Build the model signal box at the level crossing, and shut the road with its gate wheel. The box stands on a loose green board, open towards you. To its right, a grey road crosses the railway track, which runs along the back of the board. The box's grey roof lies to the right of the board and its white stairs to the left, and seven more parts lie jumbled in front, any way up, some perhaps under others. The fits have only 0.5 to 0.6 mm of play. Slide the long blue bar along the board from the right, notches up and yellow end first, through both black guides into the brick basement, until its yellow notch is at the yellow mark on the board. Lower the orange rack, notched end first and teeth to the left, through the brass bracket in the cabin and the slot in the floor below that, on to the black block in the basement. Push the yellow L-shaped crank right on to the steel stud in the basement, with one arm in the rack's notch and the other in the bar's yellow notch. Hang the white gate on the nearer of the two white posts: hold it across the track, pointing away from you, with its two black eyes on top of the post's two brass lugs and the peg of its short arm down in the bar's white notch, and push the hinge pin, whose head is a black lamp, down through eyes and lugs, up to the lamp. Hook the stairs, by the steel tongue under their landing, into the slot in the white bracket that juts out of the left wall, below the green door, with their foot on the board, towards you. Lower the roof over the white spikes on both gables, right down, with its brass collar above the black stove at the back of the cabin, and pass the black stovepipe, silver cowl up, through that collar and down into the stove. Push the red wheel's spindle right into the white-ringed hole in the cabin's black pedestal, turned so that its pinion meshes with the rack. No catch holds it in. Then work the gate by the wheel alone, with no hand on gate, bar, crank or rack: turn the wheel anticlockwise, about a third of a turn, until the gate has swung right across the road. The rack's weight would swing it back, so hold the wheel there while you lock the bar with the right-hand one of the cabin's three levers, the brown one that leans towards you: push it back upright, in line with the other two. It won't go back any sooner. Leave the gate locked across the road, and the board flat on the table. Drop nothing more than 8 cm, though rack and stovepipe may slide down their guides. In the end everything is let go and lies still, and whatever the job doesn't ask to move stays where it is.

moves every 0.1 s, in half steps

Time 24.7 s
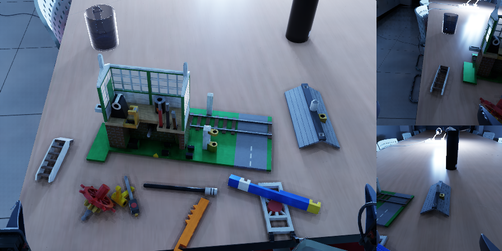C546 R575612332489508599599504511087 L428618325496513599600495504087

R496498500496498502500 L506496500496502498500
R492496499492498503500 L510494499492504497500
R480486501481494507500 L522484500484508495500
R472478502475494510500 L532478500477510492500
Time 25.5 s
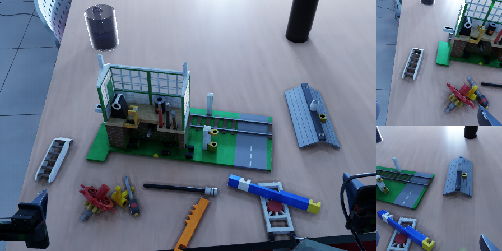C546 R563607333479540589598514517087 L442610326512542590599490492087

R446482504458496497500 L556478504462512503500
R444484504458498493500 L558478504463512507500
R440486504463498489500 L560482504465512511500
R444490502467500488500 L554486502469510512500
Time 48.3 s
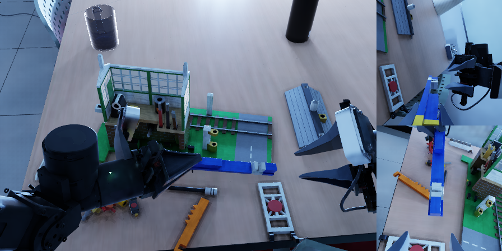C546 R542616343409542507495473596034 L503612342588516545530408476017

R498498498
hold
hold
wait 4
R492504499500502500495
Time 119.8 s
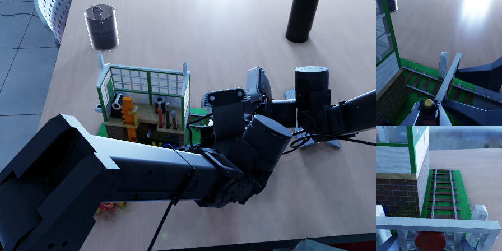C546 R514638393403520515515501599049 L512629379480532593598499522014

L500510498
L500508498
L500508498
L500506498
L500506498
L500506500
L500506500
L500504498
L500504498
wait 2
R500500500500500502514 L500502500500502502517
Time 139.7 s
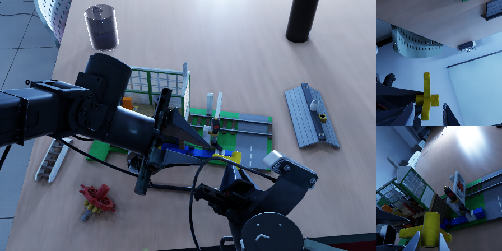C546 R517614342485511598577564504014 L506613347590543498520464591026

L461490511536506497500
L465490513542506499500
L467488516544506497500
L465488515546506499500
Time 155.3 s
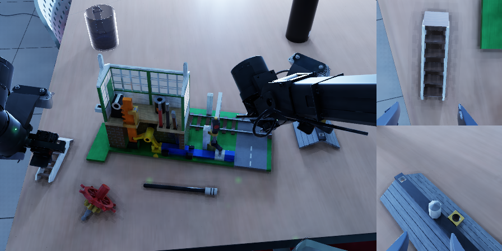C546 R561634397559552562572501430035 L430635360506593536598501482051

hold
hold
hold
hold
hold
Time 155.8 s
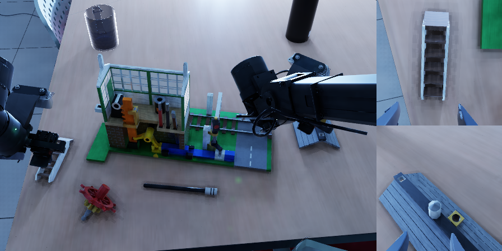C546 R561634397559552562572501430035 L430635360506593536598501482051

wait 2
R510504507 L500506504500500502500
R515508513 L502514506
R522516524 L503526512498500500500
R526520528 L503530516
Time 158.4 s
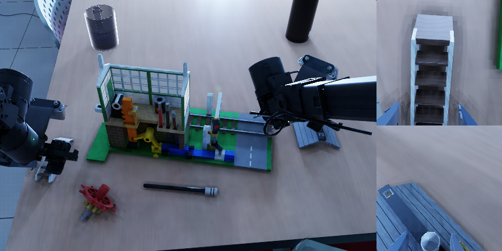C546 R568640404560551562572500430035 L431647365505594533598501483051

R502500500500500500465 L500500500500500500460
R502500500500500500480 L502500500500500500463
R500500500500500500487 L500500500500500500471
R500500500500500500487 L500500500500500500471
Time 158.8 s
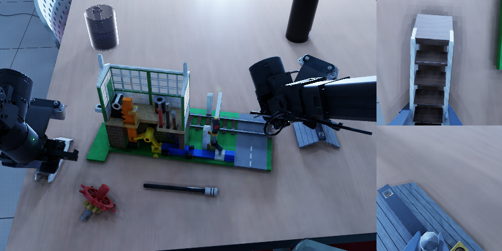C546 R568640405560551562572500430014 L431647365505594533598501483030

R500500500500500500487 L500500500500500500471
R500496500 L500496500
R500492500 L500492500
R500476498 L500476500
R500460498 L500462500
R490434493500498500490 L508452505508500501490
R481414489502494500490 L514450507514500501490
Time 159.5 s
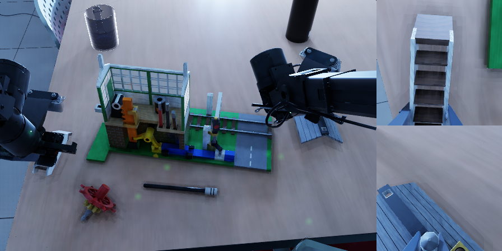C546 R568634404559552562573499431014 L432641365505593536598502483030

R471412480502490500490 L521460510520500501490
R466420473500488502490 L523472512524498502490
R468430472498488502490 L523478516526498500490
R470434468496488502490 L525478518528498498490
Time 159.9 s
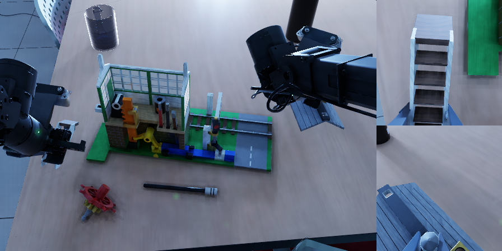C546 R561620399553554565578500437014 L437637366505588547598504483030

R471432464498488502490 L525478520530498498490
R469430462498486502490 L527480520532498498490
R467432459498484502490 L526480526532498496490
R467438457498484502490 L528482532534498494490
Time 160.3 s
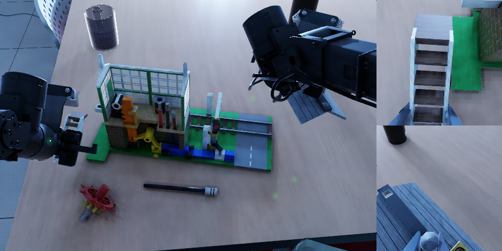C546 R555608392546556569583501445014 L442636369506578562599505484030

R471444460498484502490 L526482532532498494490
R462448467496480502490 L528484534535498493490
R450450474496476502490 L529486538537498491490
R453458481498478502490 L524488534531498492490
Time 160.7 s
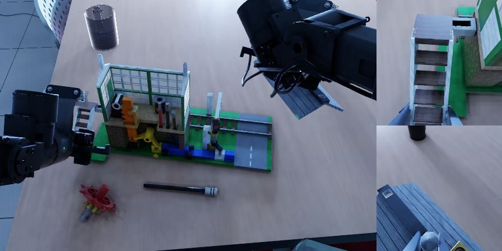C546 R548601387537558572589501454014 L447636373508567574599504485030

R449460488500476502490 L522486528527498492490
R440460494498474500490 L522486524527498492490
R438460497500474502490 L521490520523498494490
R436464495500472502490 L517492515518498495490
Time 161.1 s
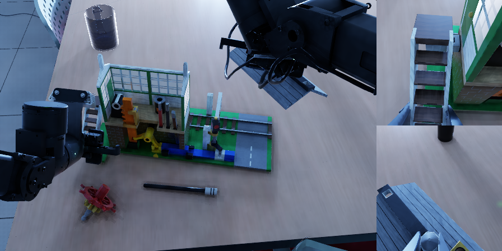C546 R536593386522559577596502471014 L452636377511555583599501486030

R434470493498470500490 L513496513514498497490
R436468493500472500490 L511498511510500497490
R435466489500472500490 L507496509508500499490
R433464487500472500490 L504496506506498498490
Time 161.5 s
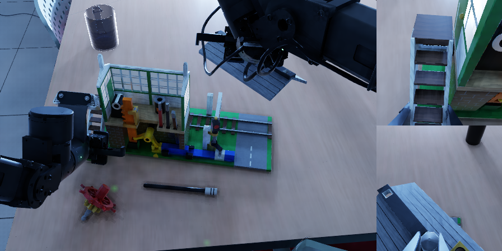C546 R524588384507560579599502489014 L453637378511551585599501486030

R439466486502472500490 L504498504
R439466484502472500490 L502496504
R435460481504470502490 L502494504
R439460482504472502490 L500492504
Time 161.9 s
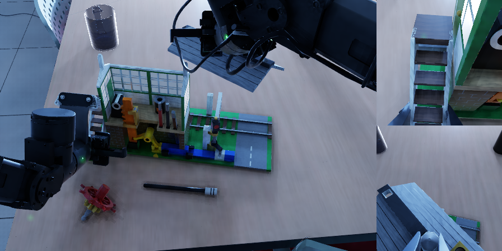C546 R512582381492560580600503507014 L454638378512551585599500486030

R439464480504472500490 L500492504
R437462477504470500490 L500492504
R443466478504472500490 L500492504
R437478487506468502490 L500494504
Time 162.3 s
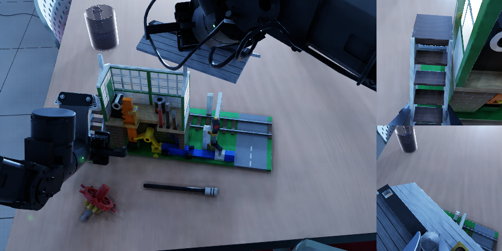C546 R502577377480558579597503523014 L454638378511551586599500487030

R426488497506466500490 L500496502
R442490500506474502490
R447502510508476503490
R446510526510474505490
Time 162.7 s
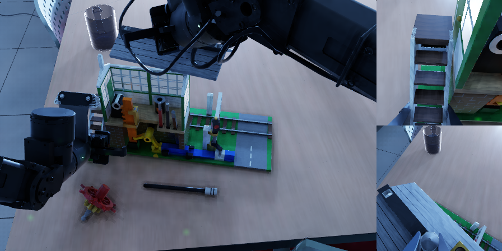C546 R490578378465557574591502541014 L454637378511550586599500487030

R442518530510474505490
R452520527508478503490
R460512523510480503490
R466508520510484505490
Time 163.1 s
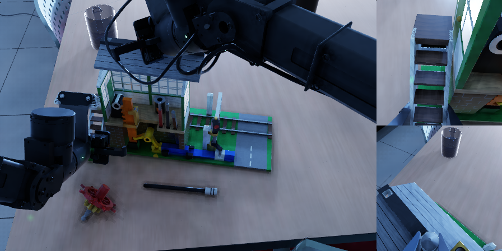C546 R483585383456555571585500553014 L454637378511550586599500487030

R473502516508486505490
R479498511506490504490
R483498507506492504490
R487494509506494506490
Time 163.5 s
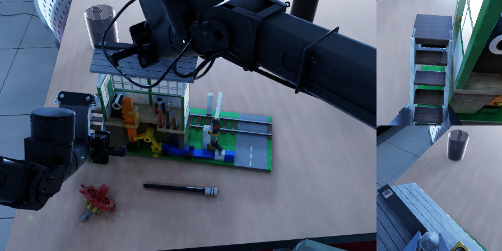C546 R480588385452554569582500557014 L454637378511550586599500487030

R487498507506494504490
R487502507504494504490
R490500505504496504490
R490498503504496504490
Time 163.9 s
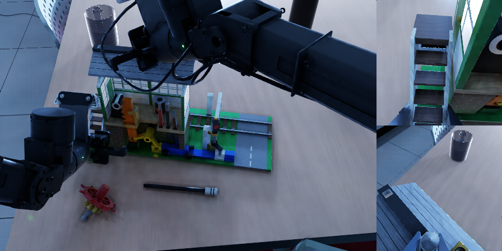C546 R479590386451553569581500558014 L454637378511550586599500487030

R494496504504498504490
R494492504
R494490502
R494486500
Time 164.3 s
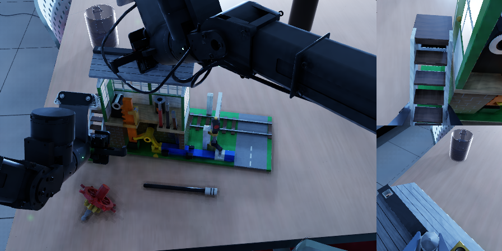C546 R479591386451553569581500559014 L454637378511550586599500487030

R494486502
R494486502
R494486502
R496488500
R498490500
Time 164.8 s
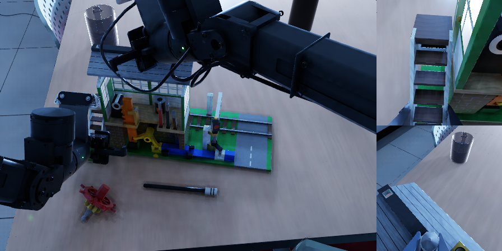C546 R479590386450552569581500559014 L454637378511550586599500487030

R498494500
R500496500
R500496500
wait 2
L500502500
L500502500
L500508500
L500512498
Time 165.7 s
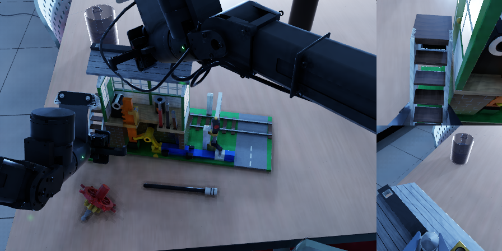C546 R478590386449552569581500559014 L454637379511549586599500487030

L502516498
L502516500
L502516500
L502516498
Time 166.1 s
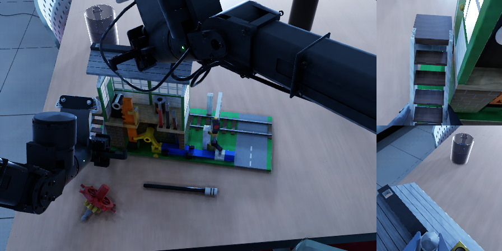C546 R478590386449552569581500559014 L454639379511549586599501487030

L500516498
L500518498
L500520498
L500520496
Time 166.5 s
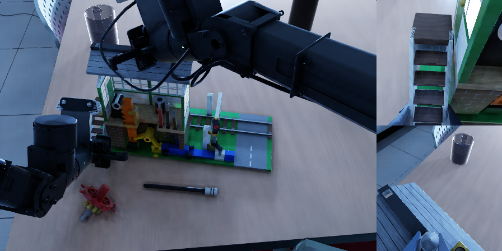C546 R479590386449551569581500559014 L454640379511548587599500487030

L500518496
L498516496
L498514494
L500516494
L498516494
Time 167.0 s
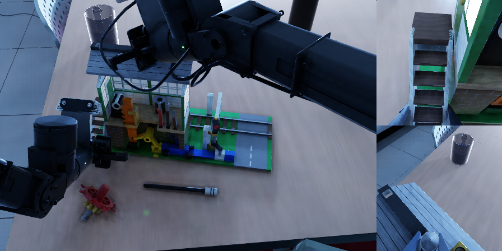C546 R479590386449551569581500559014 L454641379512547587599500487030

L498514494
L498512494
L498512496
L498506498
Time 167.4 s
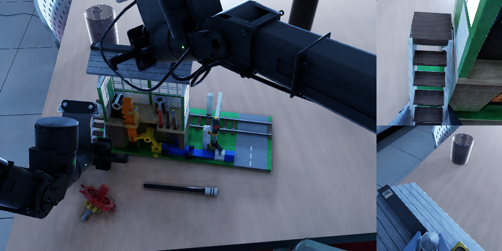C546 R479590386449551569581500559014 L454642379512549586599500486030

L500504498
hold
hold
L498502498500498500514
L498502498500498500510
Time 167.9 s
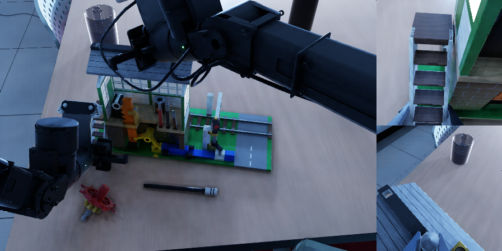C546 R479590386449551569581500559014 L454643378511551586599501487035

L500500500500498500508
L505484508506502496500
L505484508506502496500
L503486508506502498500
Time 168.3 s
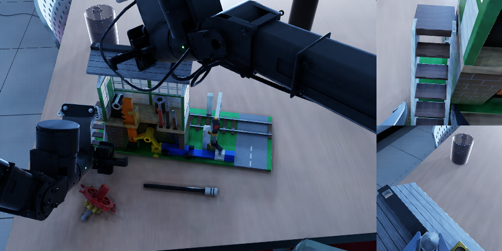C546 R479590386449551569581500559014 L454644378510551585599501488039

L502486502
L500486494
L498478478
L496474466502502498500
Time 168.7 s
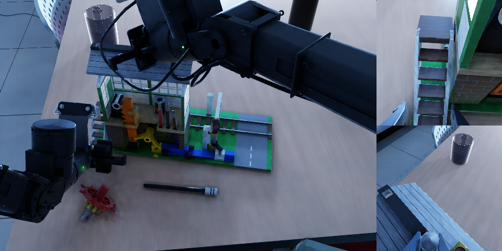C546 R479590386449551569581500559014 L453640376511549587599500488039

L496466468504508494500
L496464472507514488500
L497454486513520483500
L500446500520524479500
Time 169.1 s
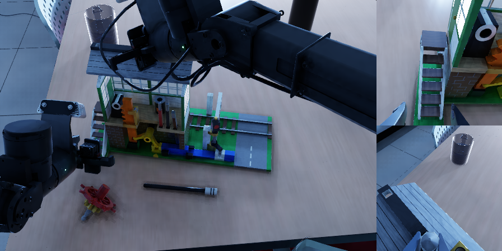C546 R479590386449551569581500559014 L452632372522542588598492479039

L502438504524528480500
L502436500525532482500
L499434492527534486500
L497432486529534488500
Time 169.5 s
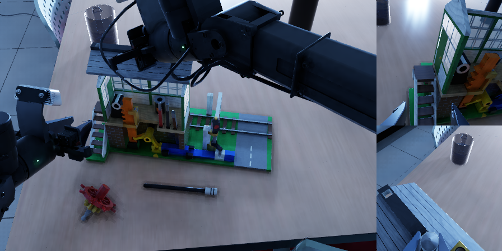C546 R479590386449551569581500559014 L451621372542524588591485461039

L496434476531536492500
L496436470531536494500
L495440462530536500500
L493444455530536502500
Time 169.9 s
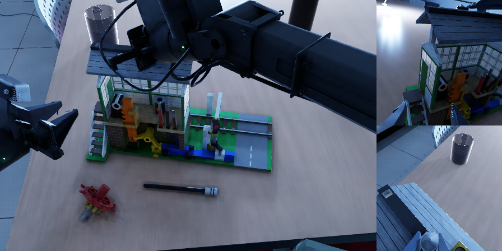C546 R479590386449551569581500559014 L449610368558508581581490443039

L492456451528534506500
L494464451525532508500
L497476464518522505500
L500486474512514505500
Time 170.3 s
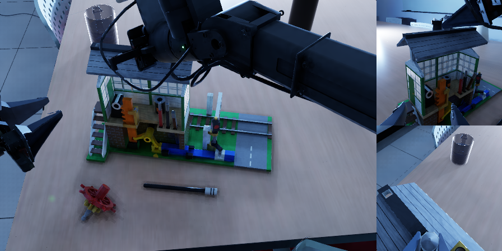C546 R479590386449551569581500559014 L446603361572498569569503428039

L499494484506508502500
L499498490502506502500
L500502496
hold
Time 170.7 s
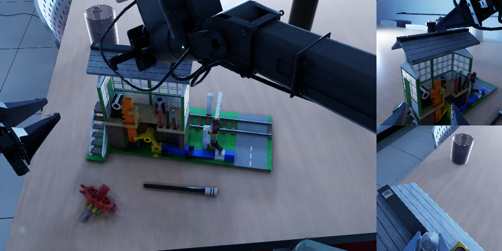C546 R479590386449551569581500559014 L446602359574497567567505426039

hold
hold
hold
hold
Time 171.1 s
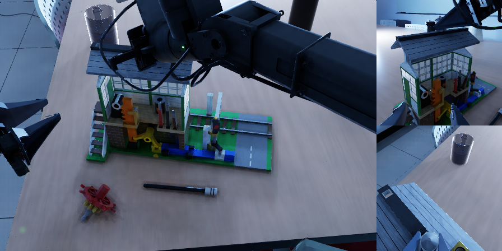C546 R479590386449551569581500559014 L446602359575497567567505426039

R500502498
R500504498
R500506498
R498506498498500502490
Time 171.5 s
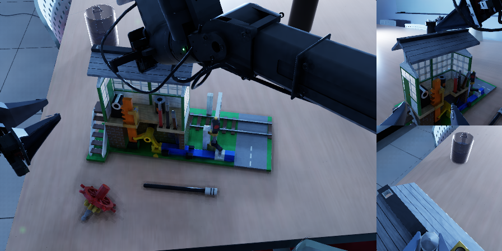C546 R479591386449552569581500559014 L446602359575497566566505425039

R498506498
R498510500
R500512500
R498512500
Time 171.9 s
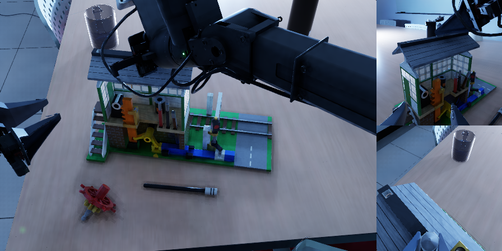C546 R479593386449552568580501559014 L446602359575497566566505425039

R498512500
R500514500
R500516500
R500518500
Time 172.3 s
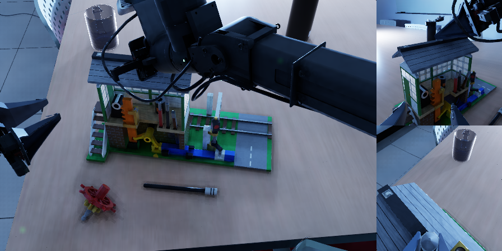C546 R478595386448551569580501559014 L446602359575497566566505425039

R500518500
R500518500
R500518500
R502516500
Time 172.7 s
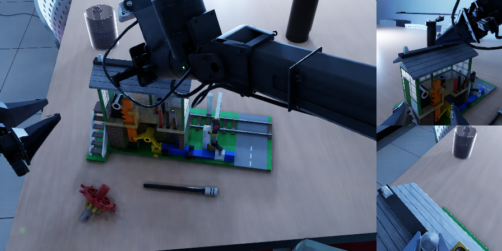C546 R478598386449551569580501559014 L446602359575497566566505425039

R500512500
R500506500
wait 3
R500504500
hold
hold
R502502500500500498514
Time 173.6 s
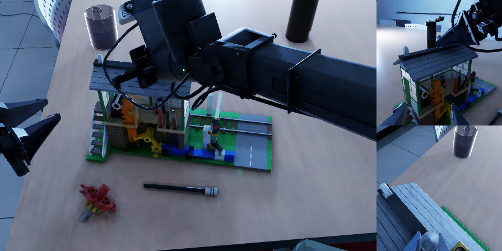C546 R478598386449551569580501559015 L446602359575497566566505425039

R502502500500500498511
R500502500500500498508
hold
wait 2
R502500494 L505494510502500502500
